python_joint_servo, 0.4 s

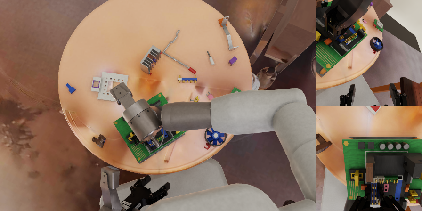R joints 46 11 -93 -73 124 33 -65, 303 8 98, -1 1 -100, 26 -96 -1, 16. L joints 14 44 60 -96 -52 -5 -9, 164 21 112, 35 -79 -50, -50 -61 61, 68. Camera 113 32 1304, 22 -7 -97, -30 -95 0
right.servo_j([0.804, 0.191, -1.623, -1.282, 2.171, 0.576, -1.143])
right.gripper.move(0.016)
left.servo_j([0.249, 0.774, 1.039, -1.667, -0.905, -0.084, -0.150])
left.gripper.move(0.068)

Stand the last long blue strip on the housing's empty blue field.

right.servo_j([0.843, 0.214, -1.629, -1.351, 2.235, 0.556, -1.191])
left.gripper.move(0.069)
